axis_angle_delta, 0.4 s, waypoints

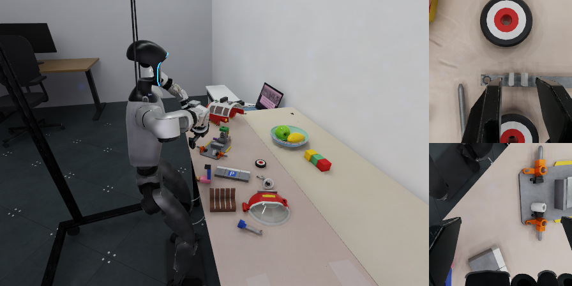R 180 -93 130, 0 42 -91, 70 65 30, 81. L 216 293 30, 36 -35 -86, -68 -73 1, 28. Camera 69 -845 587, 20 83 -53, 97 -23 0

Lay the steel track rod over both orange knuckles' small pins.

right position: 0.0 0.0 0.0; rotation: -0.67 0.51 -0.54 0.1; gripper: 8.2
left position: 0.4 -0.3 -1.0; rotation: 0.82 0.52 -0.24 0.5; gripper: 2.5
